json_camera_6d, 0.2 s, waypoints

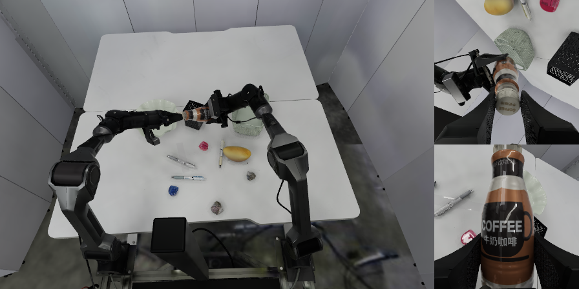R -38 -119 981, -73 23 65, -20 -97 11, 56. L -147 -101 917, 85 -14 50, -52 -17 84, 30. Camera 963, -1 -52 -86
{"right": {"position": [-0.038, -0.119, 0.981], "rotation": [-0.657, 0.051, -0.752, -0.205, -0.972, 0.113], "gripper": 0.056}, "left": {"position": [-0.147, -0.101, 0.917], "rotation": [0.029, 0.975, 0.218, -0.521, -0.172, 0.836], "gripper": 0.030}}

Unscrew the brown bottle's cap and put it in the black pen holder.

{"right": {"position": [-0.037, -0.117, 0.980], "rotation": [-0.653, 0.056, -0.756, -0.221, -0.968, 0.119], "gripper": 0.015}, "left": {"position": [-0.157, -0.099, 0.908], "rotation": [0.027, 0.976, 0.215, -0.513, -0.171, 0.841], "gripper": 0.000}}
